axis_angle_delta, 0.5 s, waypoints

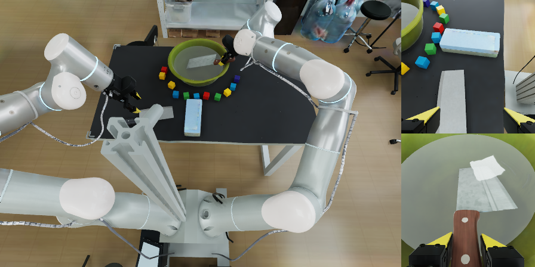R 809 -144 101, 7 57 -82, 97 -23 -8, 27. L 442 253 190, 7 -47 -88, -99 -14 0, 69. Camera -100 -32 959, 46 0 -89, 2 -100 1

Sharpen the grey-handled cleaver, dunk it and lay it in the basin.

right position: 0.0 0.0 -0.2; rotation: -0.70 0.70 -0.18 0.3; gripper: 4.6
left position: 0.0 0.1 0.0; rotation: 0.16 -0.17 -0.97 0.1; gripper: 6.9
